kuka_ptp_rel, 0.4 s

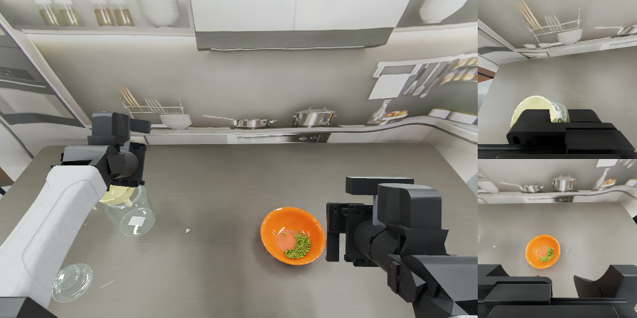R joints -1 73 71 -41 1 0, 338 -230 222, 73 -2 -68, -3 -100 0, 74. L joints 0 118 116 -43 -8 7, 529 251 198, 69 14 -71, 1 -98 -18, 4. Camera 94 -16 694, 72 0 -69, -1 -100 0

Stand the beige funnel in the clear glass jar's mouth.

L: PTP_REL {A1 -0.89, A2 2.19, A3 1.75, A4 -1.35, A5 -2.03, A6 0.42}
L: GRIP(0.0)
